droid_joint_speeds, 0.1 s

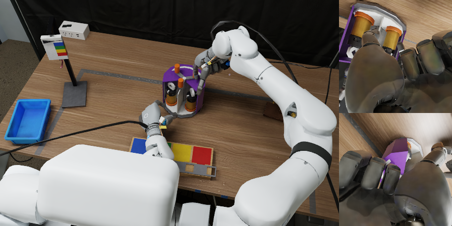R joints 21 -39 -79 -85 -10 -12 58, 614 -88 195, -32 0 -95, -94 -17 31, 93, tips -35 -103 244, -33 -216 245, -3 -139 141, 17 -141 135, 35 -148 125. L joints 55 0 40 -100 30 58 36, 567 29 66, 57 -37 -73, 53 85 -1, 46, tips -64 138 224, -63 196 226, -30 149 127, -9 151 124, 10 157 116. Camera -168 -104 1093, 58 10 -81, 17 -98 0

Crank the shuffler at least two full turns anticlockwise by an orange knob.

[0.01, 0.03, 0.00, 0.07, 0.00, 0.04, 0.00, 0.00, 0.000, 0.000, 0.000, 0.000, 0.000, 0.000, 0.000, 0.000, 0.000, 0.000, 0.000, 0.000, 0.000, 0.000, 0.000, 0.04, -0.05, -0.03, 0.01, 0.05, -0.03, -0.02, 0.51, 0.000, 0.000, 0.000, 0.000, 0.000, 0.000, 0.000, 0.000, 0.000, 0.000, 0.000, 0.000, 0.000, 0.000, 0.000]
